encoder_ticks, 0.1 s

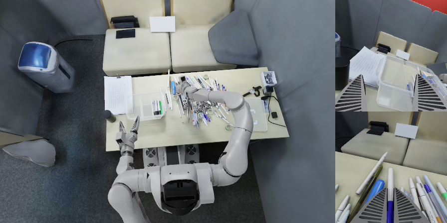R joints 22 -28 -135 -84 123 2 -24, 702 -79 20, 64 21 -74, 31 -95 0, 14. L joints 141 -18 -10 -167 -18 31 -11, 354 272 207, 93 3 -37, 15 -94 31, 119. Camera 33 34 1272, 32 -1 -95, -6 -100 -1
2294,1728,507,1089,3445,2068,1772,14,3648,1841,1932,148,1845,2397,1928,119

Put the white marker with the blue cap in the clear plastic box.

2318,1721,512,1077,3454,2049,1768,7,3648,1841,1932,148,1845,2397,1928,119
